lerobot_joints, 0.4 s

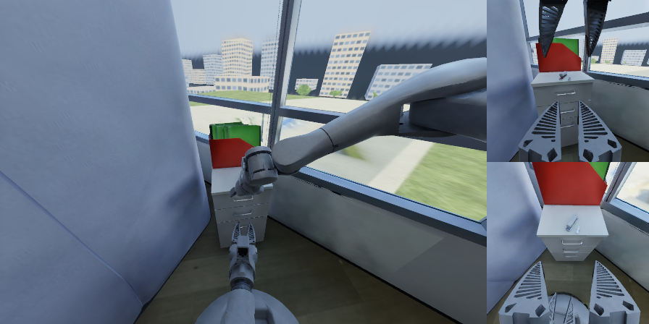R joints 59 -29 -123 -128 147 11 -63, 517 14 164, 54 10 -84, 18 -98 0, 119. L joints 93 -3 29 -113 16 0 23, 428 17 48, 96 -4 -27, -4 -100 0, 43. Base. Camera 51 25 637, 84 0 -54, 0 -100 1
{"right_j1.pos": 59.2, "right_j2.pos": -28.5, "right_j3.pos": -122.9, "right_j4.pos": -127.6, "right_j5.pos": 147.4, "right_j6.pos": 10.5, "right_j7.pos": -62.8, "right_grip.pos": 99, "left_j1.pos": 93.3, "left_j2.pos": -3.1, "left_j3.pos": 29.4, "left_j4.pos": -112.9, "left_j5.pos": 16.3, "left_j6.pos": -0.1, "left_j7.pos": 23.1, "left_grip.pos": 36, "forward.pos": 0.0, "left.pos": 0.0, "turn_left.pos": 0.0}

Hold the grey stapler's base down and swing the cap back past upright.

{"right_j1.pos": 59.2, "right_j2.pos": -28.5, "right_j3.pos": -122.9, "right_j4.pos": -127.6, "right_j5.pos": 147.4, "right_j6.pos": 10.5, "right_j7.pos": -62.8, "right_grip.pos": 99, "left_j1.pos": 93.3, "left_j2.pos": -3.1, "left_j3.pos": 29.4, "left_j4.pos": -112.9, "left_j5.pos": 16.3, "left_j6.pos": -0.1, "left_j7.pos": 23.1, "left_grip.pos": 36, "forward.pos": 13.4, "left.pos": 14.4, "turn_left.pos": -1.1}
